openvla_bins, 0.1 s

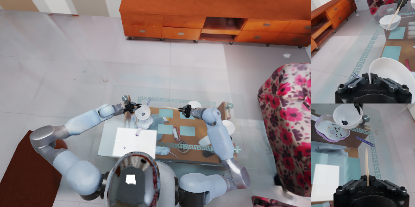R 171 43 1162, -54 -10 84, 18 -98 0, 5. L -110 15 1204, 69 -13 71, 30 94 -13, 7. Camera 1226, 2 -43 -90

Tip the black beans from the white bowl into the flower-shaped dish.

128 128 128 128 128 128 0 128 128 128 128 128 128 0
